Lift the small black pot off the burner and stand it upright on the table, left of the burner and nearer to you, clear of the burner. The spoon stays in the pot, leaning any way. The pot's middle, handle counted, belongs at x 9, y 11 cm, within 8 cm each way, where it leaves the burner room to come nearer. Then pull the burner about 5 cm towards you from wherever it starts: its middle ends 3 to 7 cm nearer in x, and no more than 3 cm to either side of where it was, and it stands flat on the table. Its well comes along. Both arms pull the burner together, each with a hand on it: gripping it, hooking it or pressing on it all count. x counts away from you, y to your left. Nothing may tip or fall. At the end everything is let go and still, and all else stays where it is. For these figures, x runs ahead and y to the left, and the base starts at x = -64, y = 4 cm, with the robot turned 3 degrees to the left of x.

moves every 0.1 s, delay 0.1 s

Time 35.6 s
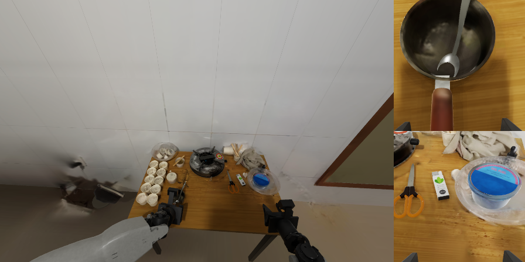C538 R573661328496540591600498505042e569649171 L469683334510579560598500483057e375615243 E500538

R490498530496490497500 L496472503
R489497531497490497500 L499472507500501500483
R487499533496488497500 L501472509500501500483e501498502
R488502528495489497500 L501474510501500500491e502500501
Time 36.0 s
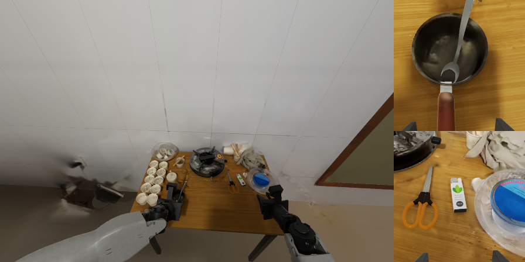C538 R566663340482547586597496522040e579652185 L469673336511579560598501482039e374613244 E500538

R493496531497490497500 L507482518501503500500
R490497533496489497500 L516495521499508500500
R489501529496490497500 L515492526501507499500
R491497531497490497500 L511489534503506499500
